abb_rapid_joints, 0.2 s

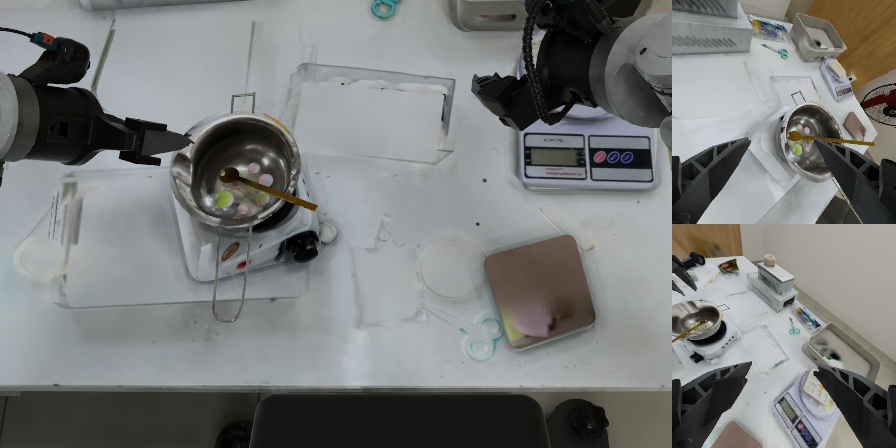R joints -149 25 146 -123 95 33 -11, 470 -112 256, 60 43 -68, 71 -68 19, 79. L joints 162 13 -147 -99 -99 42 -18, 445 243 154, 32 -56 -76, -45 -80 40, 79. Camera -4 0 943, 41 6 -91, 2 -100 -6
T_ROB_R: MoveAbsJ [-148.5,24.8,146.1,-123.1,94.7,32.6,-11.2], vmax, fine, tool0;
T_ROB_R: g_MoveTo 78.8;
T_ROB_L: MoveAbsJ [162.4,12.7,-147.4,-99.4,-98.6,41.8,-18.3], vmax, fine, tool0;
T_ROB_L: g_MoveTo 78.8;

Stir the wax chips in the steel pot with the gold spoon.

T_ROB_R: MoveAbsJ [-152.3,36.7,148.8,-122.0,104.3,30.7,-17.9], vmax, fine, tool0;
